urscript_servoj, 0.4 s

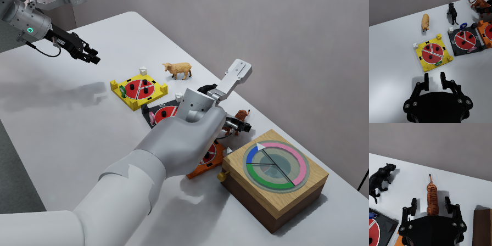R joints 56 3 -50 -42 50 36 -12, 701 -35 44, 70 25 -67, 32 -95 -2, 61. L joints -26 76 35 -117 -94 40 27, 479 282 152, 68 -19 -71, -27 -96 0, 25. Camera 203 -529 717, 41 58 -70, 82 -57 0
servoj([0.9790, 0.0535, -0.8680, -0.7393, 0.8678, 0.6310, -0.2036]) # right
rq_move(34) # right
servoj([-0.4573, 1.3293, 0.6070, -2.0425, -1.6436, 0.7062, 0.4705]) # left
rq_move(164) # left

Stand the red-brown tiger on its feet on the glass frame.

servoj([0.9913, 0.0612, -0.9010, -0.7304, 0.8918, 0.6195, -0.2102]) # right
rq_move(44) # right
rq_move(161) # left
